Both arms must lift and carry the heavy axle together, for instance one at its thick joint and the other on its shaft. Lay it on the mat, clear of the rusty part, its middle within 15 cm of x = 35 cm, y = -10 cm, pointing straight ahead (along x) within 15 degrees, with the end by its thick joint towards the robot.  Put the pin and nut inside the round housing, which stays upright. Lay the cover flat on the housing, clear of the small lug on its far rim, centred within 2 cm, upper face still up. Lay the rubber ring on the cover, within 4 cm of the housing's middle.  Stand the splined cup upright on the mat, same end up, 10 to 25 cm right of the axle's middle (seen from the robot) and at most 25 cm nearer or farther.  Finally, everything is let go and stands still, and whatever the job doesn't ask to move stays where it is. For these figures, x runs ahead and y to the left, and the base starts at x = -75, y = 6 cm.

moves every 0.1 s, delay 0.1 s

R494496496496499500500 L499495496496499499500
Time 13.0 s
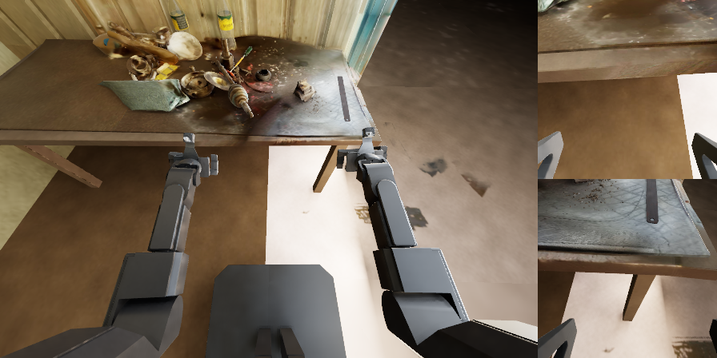C560 R573626354510550586599484497099e578606236 L436631351491555583599514502099e431606234

R488492491492497500500 L498489492493498498500
R478477486488495501500 L497474490490497497500
R471471481483494502500 L495467486487495495500
R462461479482491503500 L493453486485494494500
R459455479480491503500 L493446485483494493500
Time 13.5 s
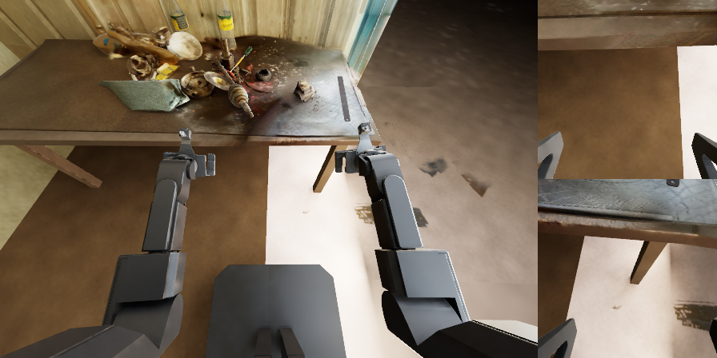C560 R566623344505574567599487506099e579605238 L435627343490575565599510504099e429605236

R457450482481491503500 L493443487485494494500
R455452483482490504500 L491448485485494495500
R462462485485492503500 L491458488487495496500
R486475474479490492500e627361610 L478468480483500507500e356372560
R497489469478493491500e585379587 L485479479484500505500e412397546
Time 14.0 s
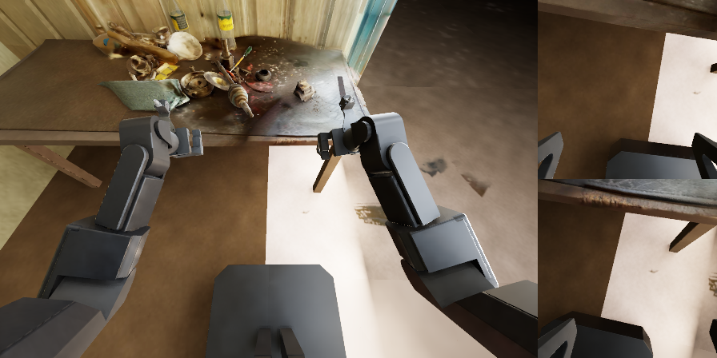C560 R544603338487588545598503522099e592593259 L434606337498590543599495514099e406591251

R500498468479496492500e551403564 L489486482488500504500e454430529
R509503476486498491500e528438536 L494493491496501503500
R515500493498499492500 L501499497
R504503497 L503502497
R500502497 L502502497
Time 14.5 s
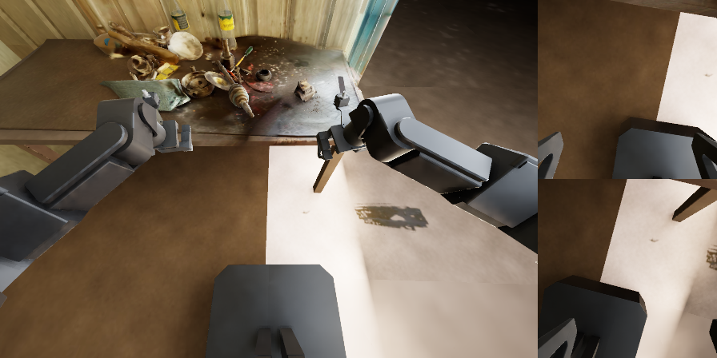C560 R543600331491596527596501527099e612564280 L430600333494594532599501515099e385565262

R501503498 L502502497
R501504498 L502502497
R501503498 L502502497
R500503498 L502502498
R500502498 L501502498
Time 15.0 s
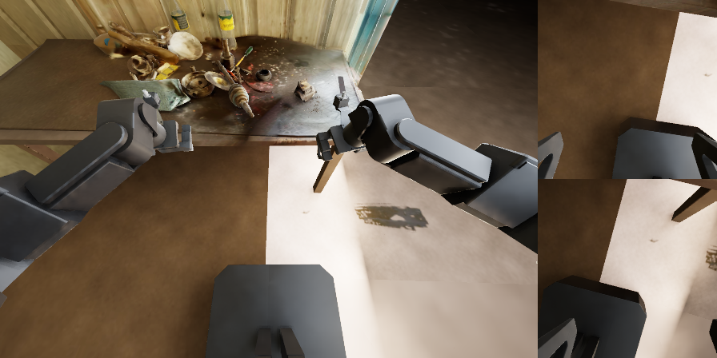C560 R543600331492596527596501527099e612564281 L431600333495594532599500515099e385565262

R500502499
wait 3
B505501500
B510501500
B515502500
B519503500
B521503500
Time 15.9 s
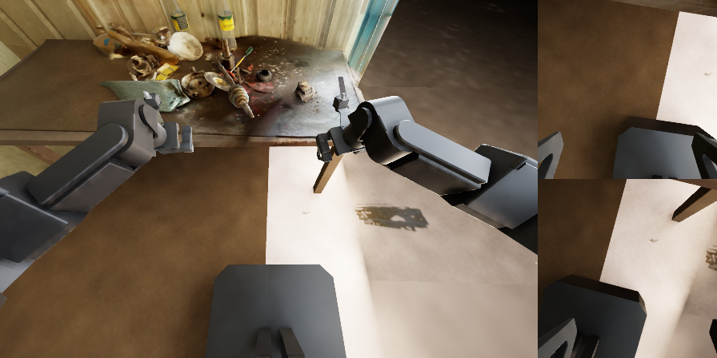C560 R546601328492596527596501528099e615565278 L434602329495595532599500516099e389566258

B521504500
B521504500
B521504500
B521504500
B521504500
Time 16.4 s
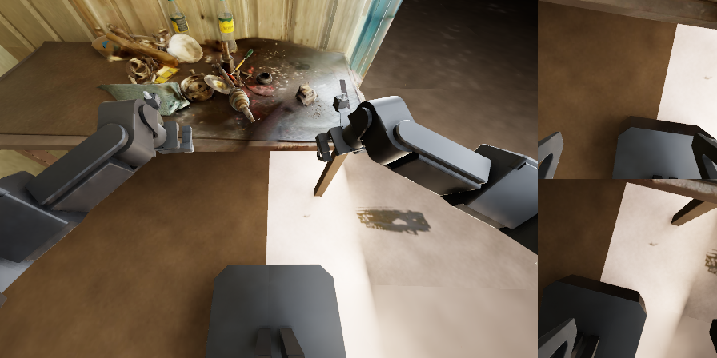C560 R551601327492596527596501527099e620564278 L439601329495595532599500515099e393566259

B521504500
B521504500
B521504499
B521504499
B521504500
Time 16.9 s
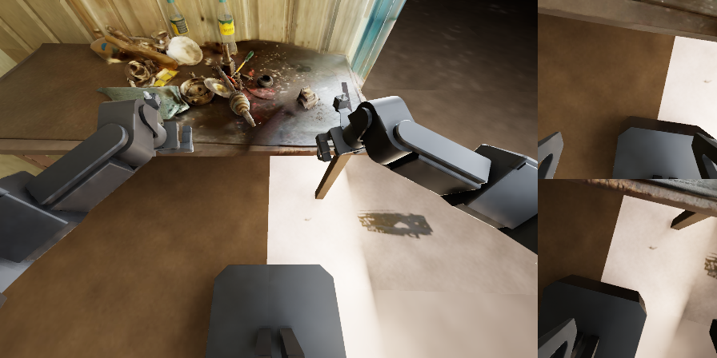C560 R545601329492596527597501526099e613564279 L433601332495595532599500514099e386565262

B521504500
B520503500
B520503500
B520503500
B521504499
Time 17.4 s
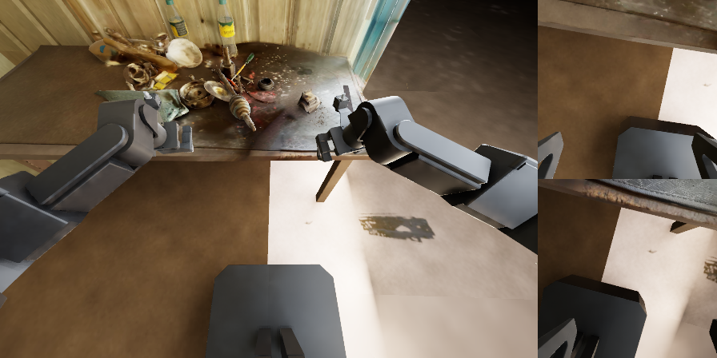C560 R545603331492596527596501527099e613567281 L433604334495595532599500515099e387568263

B521504500
B521504500
B521504500
B521504500
B521504499
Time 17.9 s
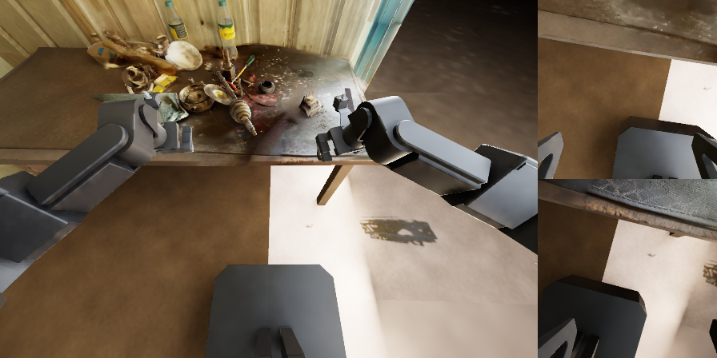C560 R543598327492596527596501527099e611561278 L430598329495595532599500515099e384562259

B521504499
B521504500
B521504500
B521504500
B521504500
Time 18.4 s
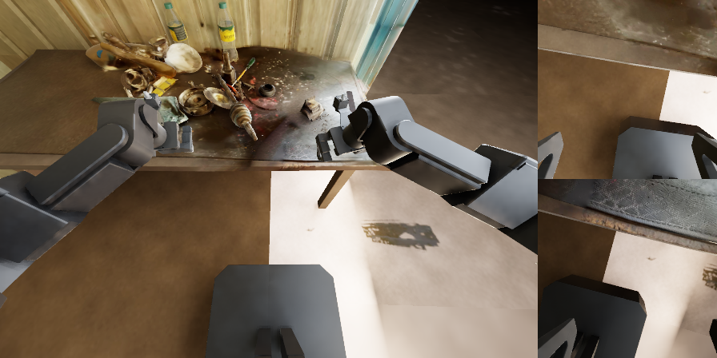C560 R547602330492596527596501527099e615565281 L434602332495595532599500515099e389566261

B521504500
B521504500
B521504500
B521503499
B521503499
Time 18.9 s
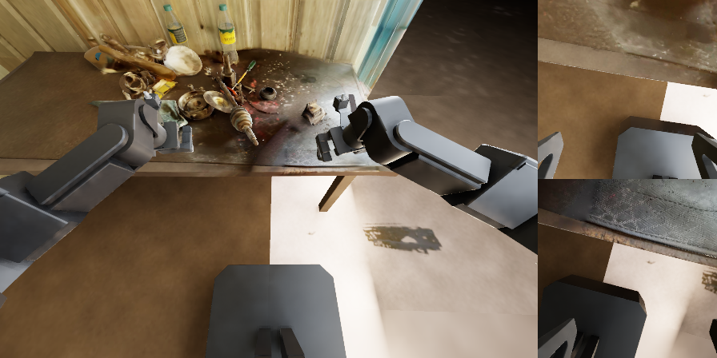C560 R544598330492596527597501526099e612561279 L432598334495595532599500514099e385562264

B521503500
B520504500
B520504500
B520504500
B521504500
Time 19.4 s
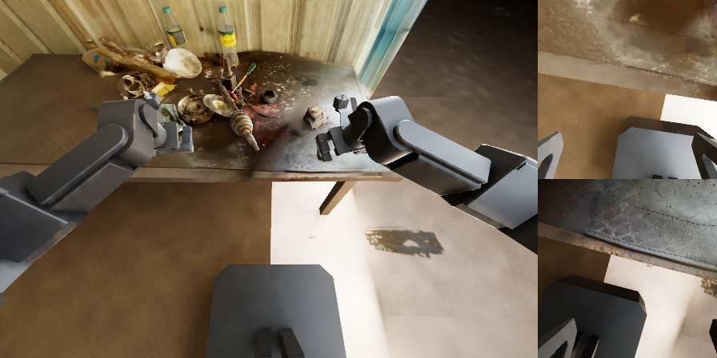C560 R547599328492596527596501527099e615563278 L434600330495595532599500515099e388564260

B521504499
B521504499
B521504499
B521504500
B521504500
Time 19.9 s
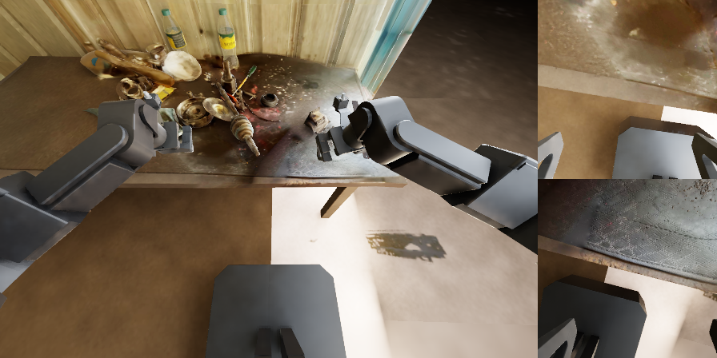C560 R548602328492596527596501526099e616565278 L436602331495595532599500514099e390566260

B521504499
B521504500
B521504500
B521504499
B521503500
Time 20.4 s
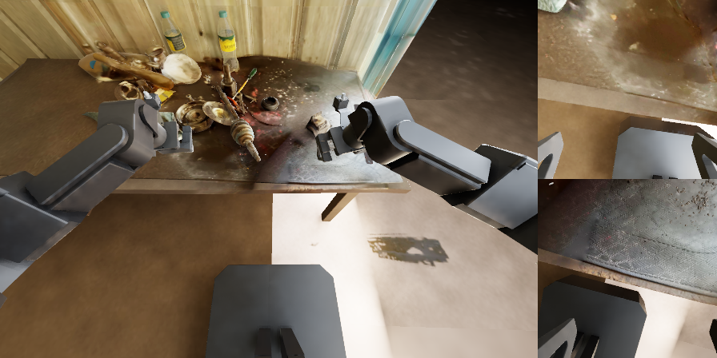C560 R545600329492596527596501527099e613563279 L433600332495595532599500514099e387564261

B521503500
B521503499
B521504499
B520504500
B520504500
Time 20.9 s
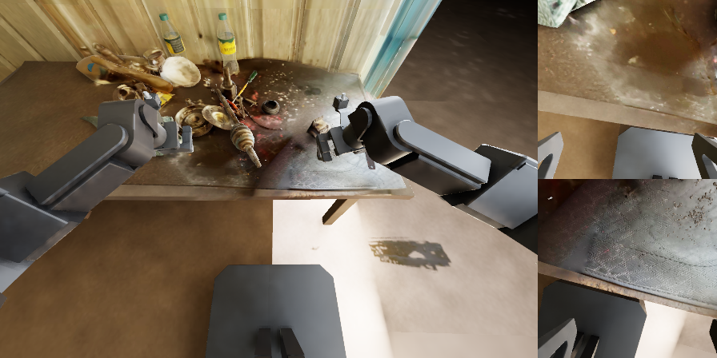C560 R545598331492596527596501528099e614562281 L432599332495595532599500515099e387563261

B520504500
B521504500
B521504500
B521504500
B521504499
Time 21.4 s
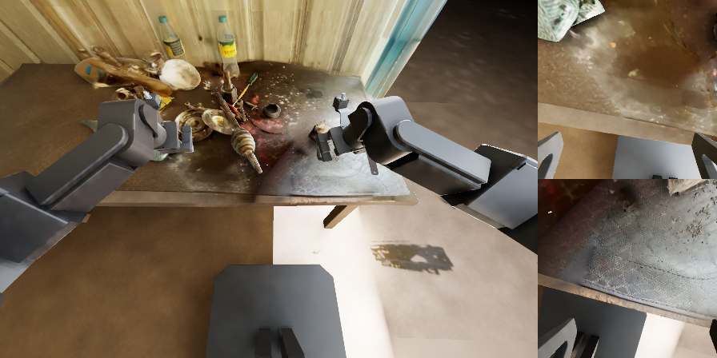C560 R545601329491596527596501528099e614565281 L432602330494595532599500516099e387566259

B521504499
B521504499
B521504500
B521504500
B521504500
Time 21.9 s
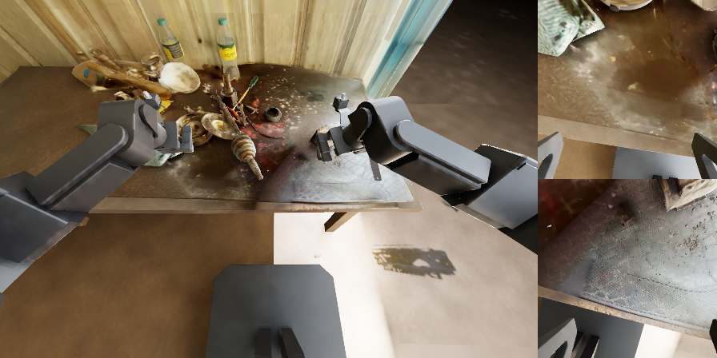C560 R547602327492596527596501527099e615565278 L435602330495595532599500515099e389566259

B521503500
B521503500
B521503499
B521504499
B521504500
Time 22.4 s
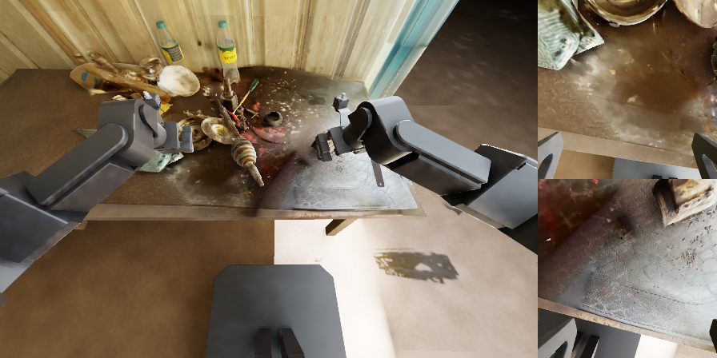C560 R546599329492596527596501527099e614563279 L434599332495595532599500515099e387564261

B520504500
B520504500
B520504499
B521504499
B521504500
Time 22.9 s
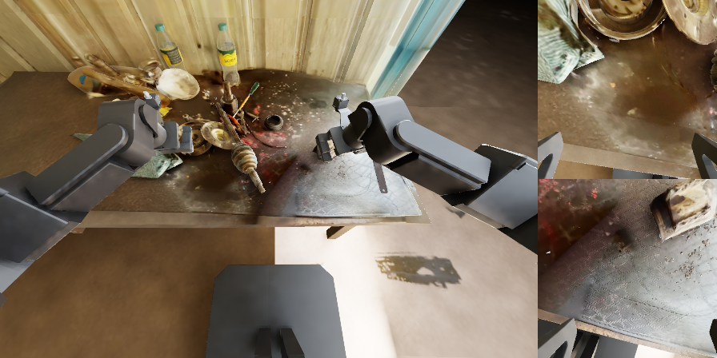C560 R549599324492596527596501528099e618563275 L436600326495595532599500515099e391564255

B521504500
B521504499
B521504500
B521504500
B521504499
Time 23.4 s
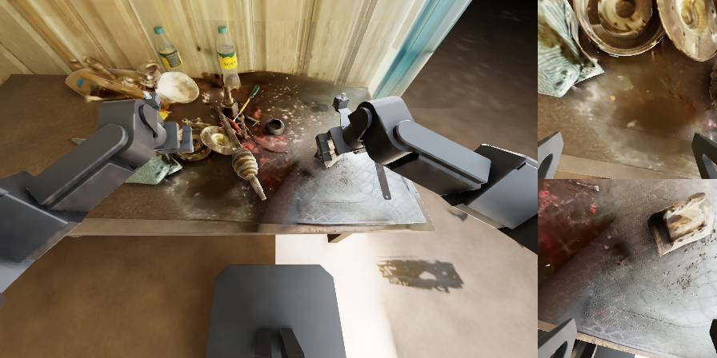C560 R546600328492596527596501527099e614564278 L433600330495595532599500515099e388565259

B521504499
B521504500
B521503500
B521503500
B521503499
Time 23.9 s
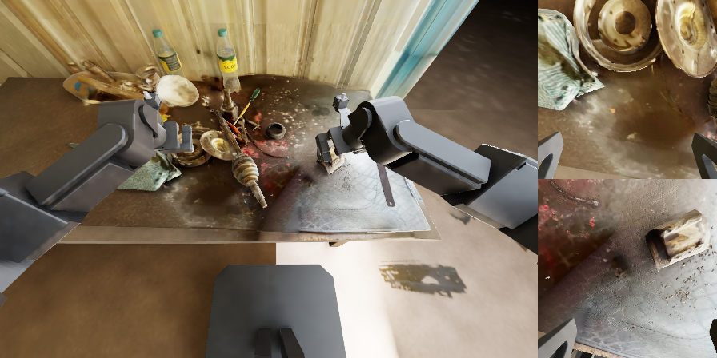C559 R544597329492596527596501528099e613560280 L432597331495595532599500515099e386561260

B521504499
B520504500
B520504500
B520504500
B521504500
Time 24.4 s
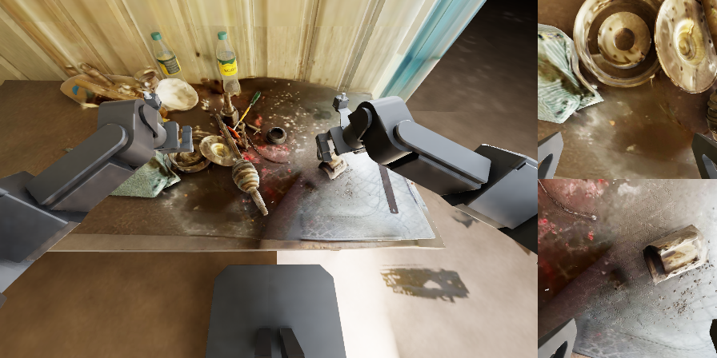C560 R548600327492596527596501527099e617564277 L436601330495595532599500515099e390565259

B521504500
B521504499
B521504499
B521504500
B521504500
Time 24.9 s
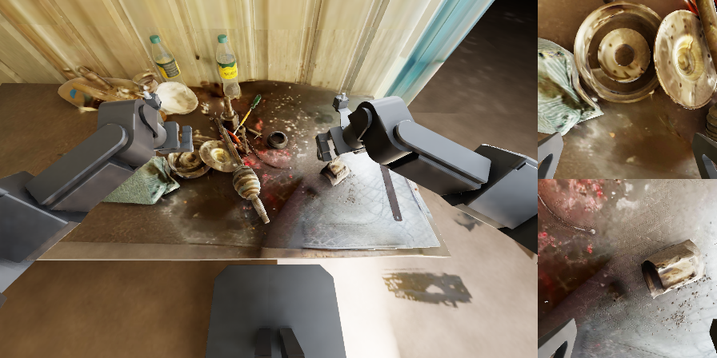C561 R546601328492596527596501527099e615564279 L434601330495595532599500515099e388565259

B521504499
B521504499
B521504500
B521504500
B521503500
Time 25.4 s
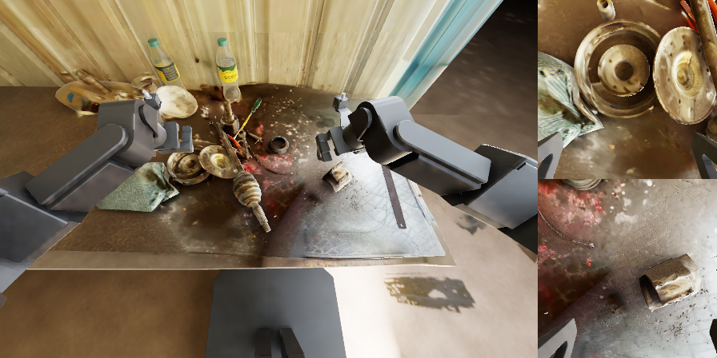C560 R548600329492596527596501528099e616563280 L435600331495595532599500516099e390564260

B521503500
B521503499
B521504499
B520504500
B520504500
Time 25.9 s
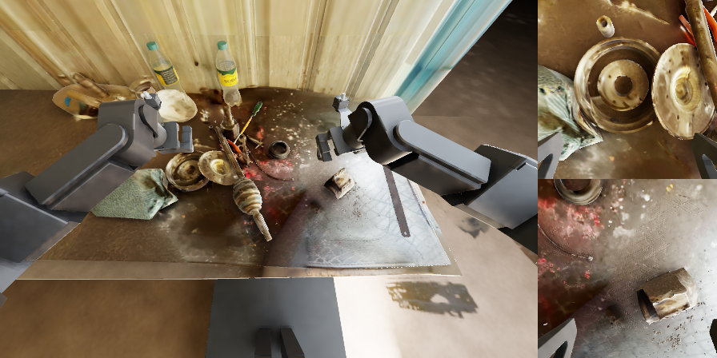C560 R544596326492596527596501527099e612560277 L431597328495595532599500515099e386561258

B520504500
B521504500
B521504500
B521504499
B521504499
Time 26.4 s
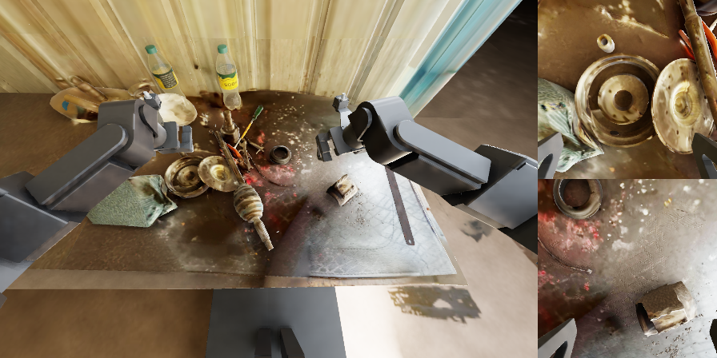C560 R547601327492596527596501527099e616565278 L435602329495595532599500515099e389566259

B521504500
B521504500
B521504500
B521504499
B521504499
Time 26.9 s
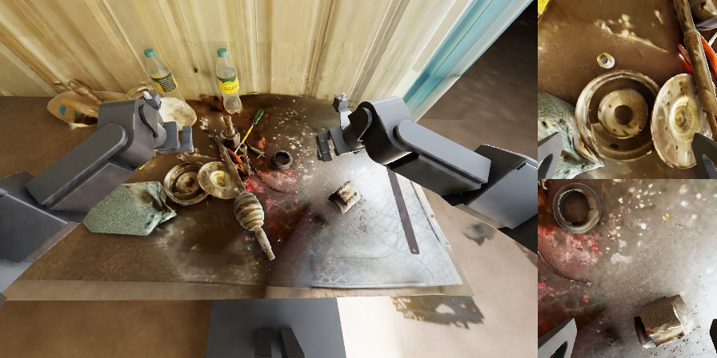C561 R546600327492596527596501528099e615564279 L434601328494595532599500516099e389565257

B521504500
B521504500
B521503499
B521503500
B520503500
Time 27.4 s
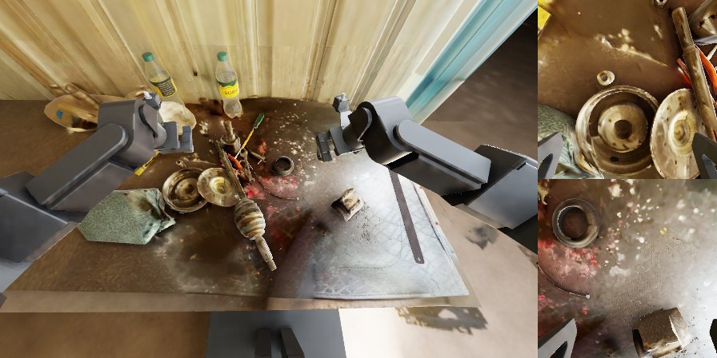C560 R545600328492596527596501527099e613564278 L432601330495595532599500515099e386565260

B520504499
B520504500
B516503500
B511503500
B507502500
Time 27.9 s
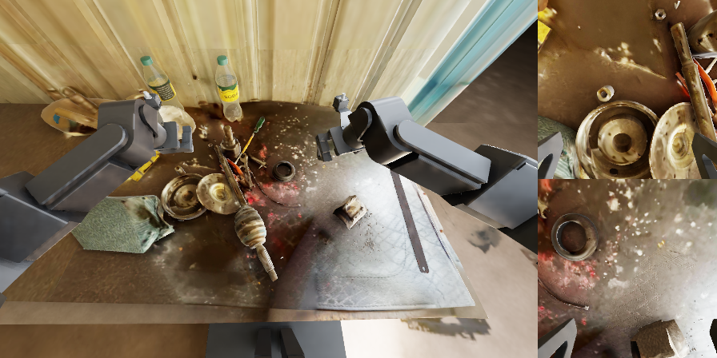C560 R546600328492596527597501526099e614563278 L434600332495595532599500514099e387564261

hold
hold
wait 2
R491501503502498501500
R482502506504496502500
R466503510507493505500
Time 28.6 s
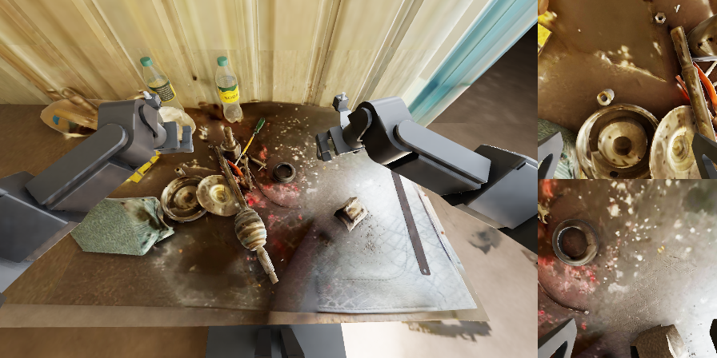C560 R545600329491595529596501527099e613564278 L434600331495595532599500514099e387564261

R455506513509491506500e479503518
R446510514510490507493e473505520
R442510517511488506493
R437505523514488508493
R438506522513488507500
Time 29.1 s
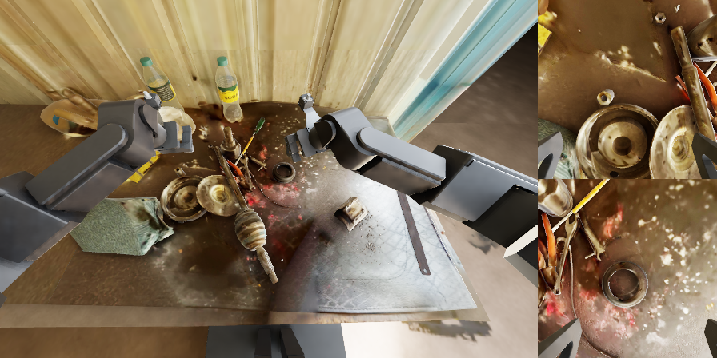C560 R520602337472585544589505545092e602568285 L434600331495595532599500514099e387564261

R441510520512489506495
R441512521512489506500
R442512520512489506495e460516506
R445513520512490506500e460514505
R455515515508493506500
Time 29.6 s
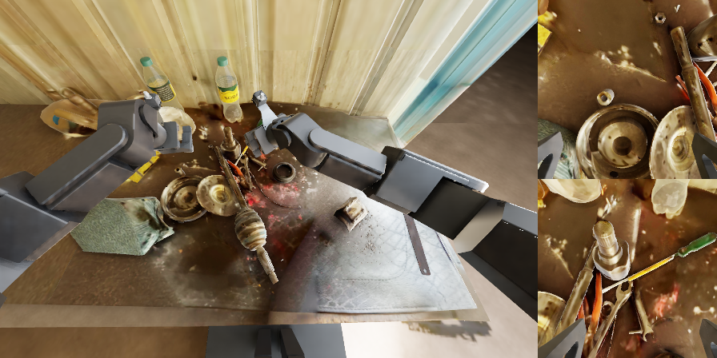C560 R489602347450566556575502566084e584574290 L434600331495595532599500514099e387564261

R466515513506495503500
R479511510504497501500
R486507507502498500500
R492504503
R497502502
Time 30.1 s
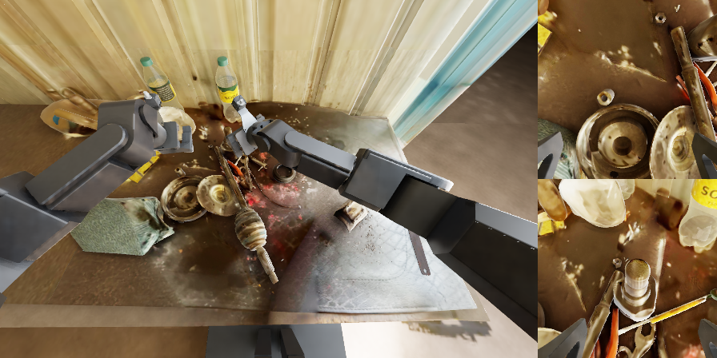C560 R476606352441558557570502571083e574576292 L434600331495595532599500514099e387564261

R497499501
R497498501
R497498500
R497498501
R497498501
R498498501
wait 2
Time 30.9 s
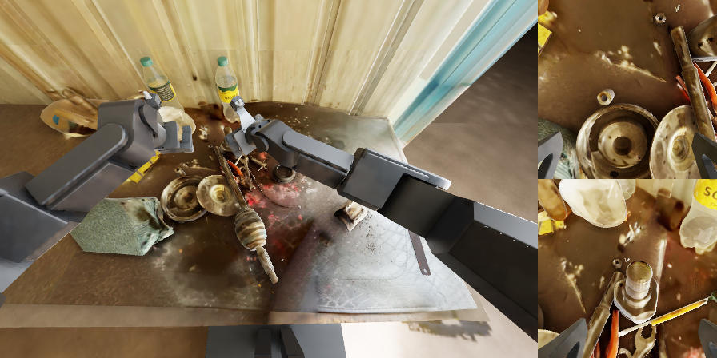C560 R475606352442558557570501571083e573576292 L434600331495595532599500514099e387564261

hold
R496504504500500500490
R492508508500500500490
R486514513500500500485
R483517516499501500490
R485521518498501499486
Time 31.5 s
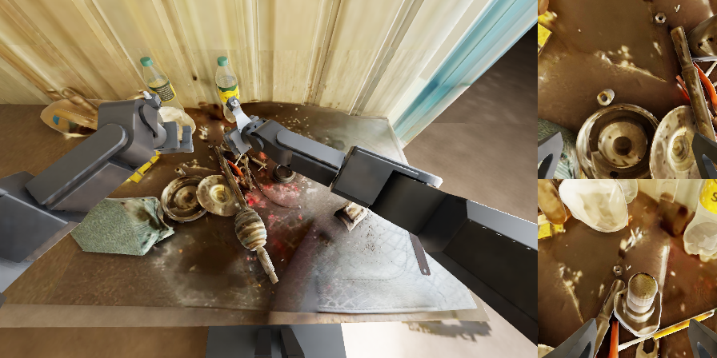C560 R471609356441556557570500572065e568576293 L434600331495595532599500514099e387564261

R485521518499501499492
R491518515498502499492
R494515510
R498509505
R501505502
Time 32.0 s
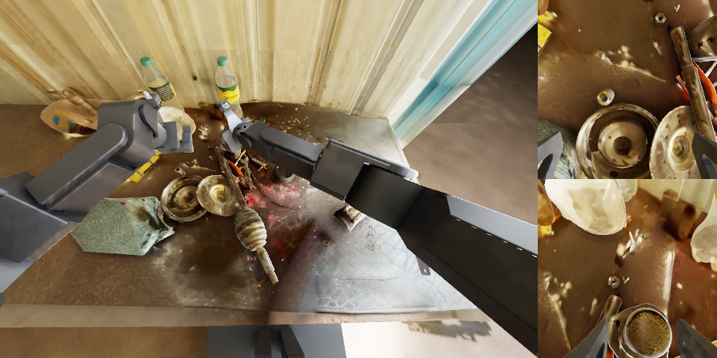C560 R465616362442557558570499572050e558574296 L434600331495595532599500514099e387564261

R501502499499500501460
R500501499499500501460
R501502499499500501465
R501501499499501501473
R502502499499501500473
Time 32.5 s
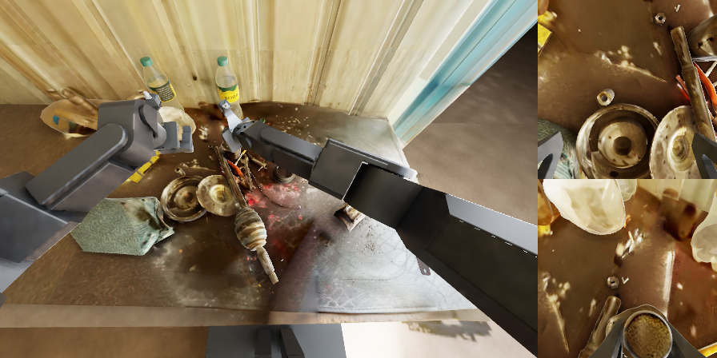C560 R464616363441557557570500572028e558574296 L434600331495595532599500514099e387564261

R501502499499500500473
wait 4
R500491499
R500481499
R497467499
R497455502503499502490
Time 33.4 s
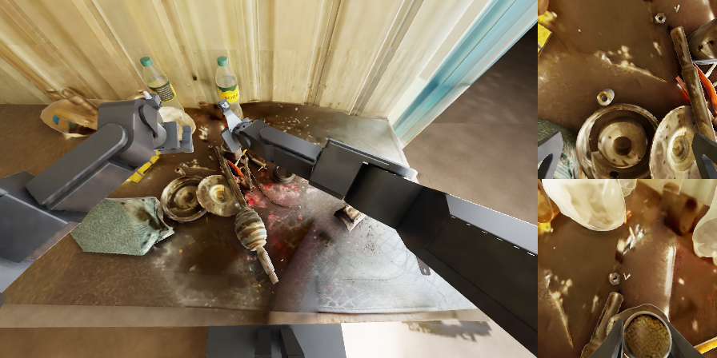C560 R465616361443560556571501571028e558573296 L434600331495595532599500514099e387564261

R496447503504498503490
R497440506506498505490
R507445508507501505490
R518454507506504505490
R535466505505507504490
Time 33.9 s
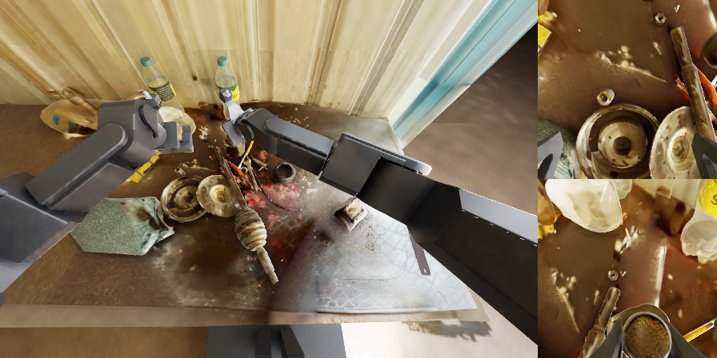C560 R469606360445563556572501570027e565572297 L434600331495595532599500514099e387564261

R551476505505510504490
R562483501505512504490e546515477
R564485498504512503490e545515473
R562481497504511504490
R561475500506511504490
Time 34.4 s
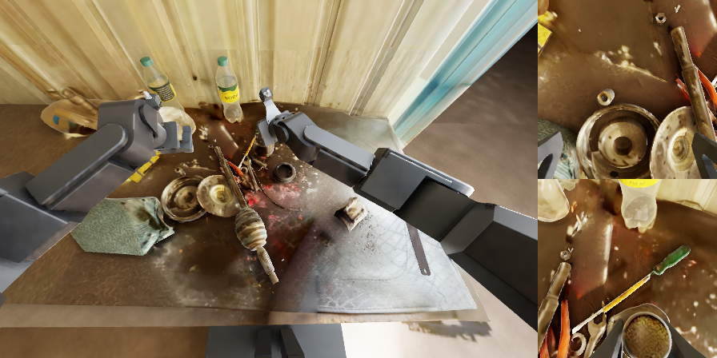C560 R498607359458563565584501554027e584576288 L434600331495595532599500514099e387564261

R563473503507512503490
R565476502507512502490
R566479501506512502490e537502469
R566480501506512502490e534502467
R567479502506513502490
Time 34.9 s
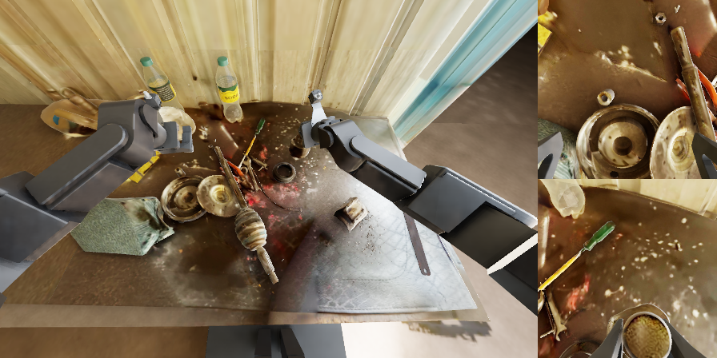C560 R531607358473563573594501535027e603577275 L434600331495595532599500514099e387564261

R568479503506513502490
R570478504506513502490
R570479503506513501490
R570481502506513500490
R570481502506513500490
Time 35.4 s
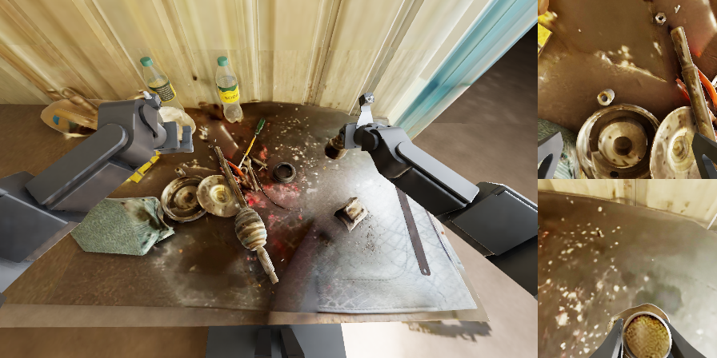C560 R565608356489562578599501513027e617575261 L434600331495595532599500514099e387564261

R571481502506513500490e520492473
R575483503505514499490e517493474
R578485503505515499490
R579485503504515499490
R574484503504514498490
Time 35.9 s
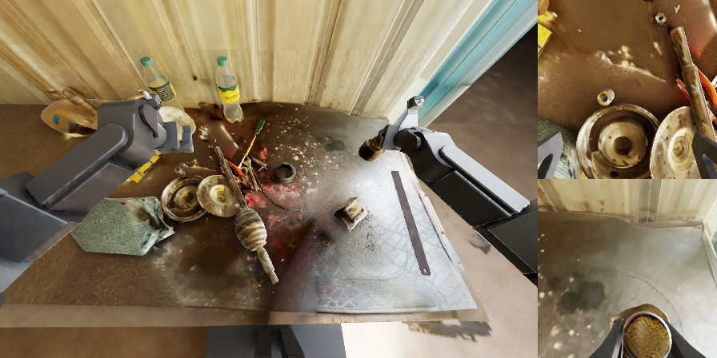C560 R597608355506562578600501491027e626571249 L434600331495595532599500514099e387564261

R568483504505512498490
R552487504505509499490
R541492503504508498490
R526502503504505499490
R516510504504502499490
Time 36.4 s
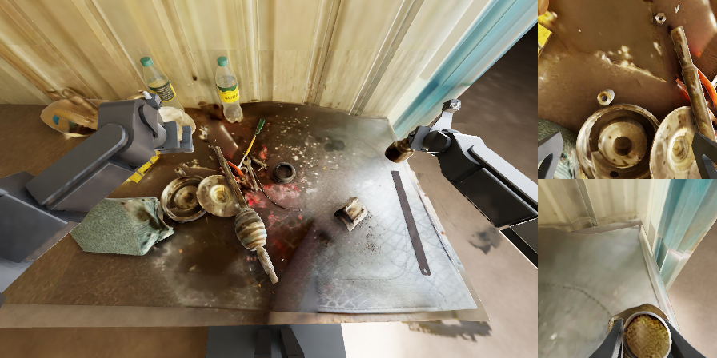C560 R620611354519561577597500476027e630568245 L434600331495595532599500514099e387564261

R509511504503501499490
R505510505503502500490e491512500
R500503506504500500490e492511500
R500505504
R503503501
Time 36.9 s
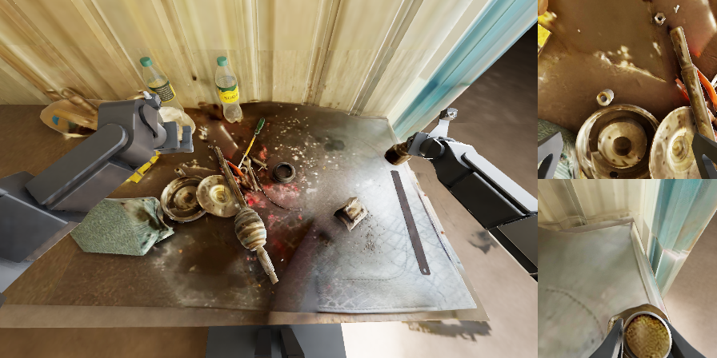C560 R623617355520559579597501475027e628571245 L434600331495595532599500514099e387564261

R502502500
R502502500500501499534
R502502500500501499534
R502502500500501500529
R502501500500501499509
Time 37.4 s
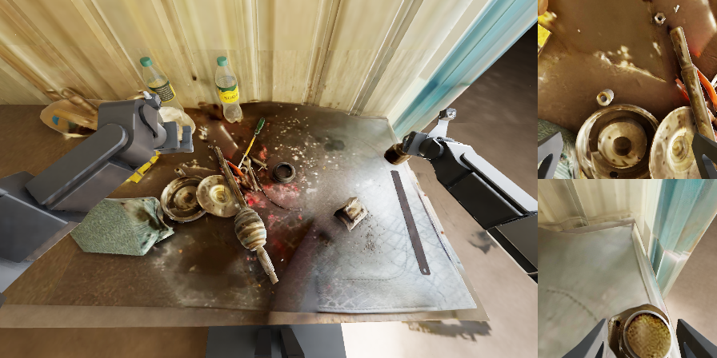C560 R623617356520558579597501475055e627571245 L434600331495595532599500514099e387564261

R502501499
hold
hold
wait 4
R498495491500500500507 L502501500
R495488484500500500507 L504502501
